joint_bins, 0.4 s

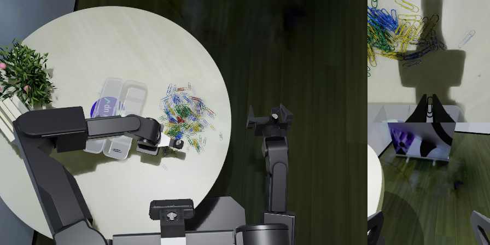R joints 5 15 -9 -103 -16 7 34, 439 -314 94, 92 2 -39, 2 -100 1, 99. L joints 74 -27 -107 101 61 -24 -68, 335 73 78, -1 0 -100, -96 27 1, 6. Camera 66 -24 1409, 25 -1 -97, -4 -100 0

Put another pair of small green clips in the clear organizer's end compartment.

128 128 128 128 128 128 128 253 130 111 126 137 122 121 133 6
